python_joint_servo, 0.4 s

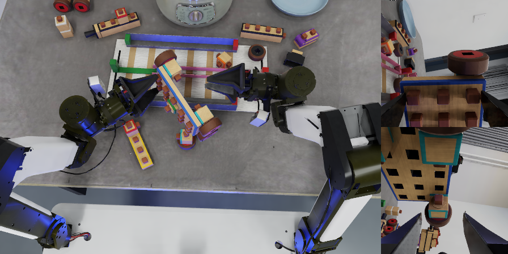R joints 12 109 47 84 -76 -79, 331 -57 198, -1 100 7, -18 -7 98, 42. L joints -21 95 26 73 34 -81, 335 72 170, 58 -82 3, -14 -6 99, 77. Camera -2 -28 795, 35 2 -94, 3 -100 -1
right.servo_j([0.210, 1.898, 0.813, 1.469, -1.334, -1.383])
right.gripper.move(0.042)
left.servo_j([-0.370, 1.660, 0.446, 1.278, 0.587, -1.421])
left.gripper.move(0.077)

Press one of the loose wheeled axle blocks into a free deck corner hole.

right.servo_j([0.210, 1.873, 0.787, 1.367, -1.324, -1.399])
right.gripper.move(0.043)
left.servo_j([-0.234, 1.652, 0.432, 1.279, 0.596, -1.425])
left.gripper.move(0.036)
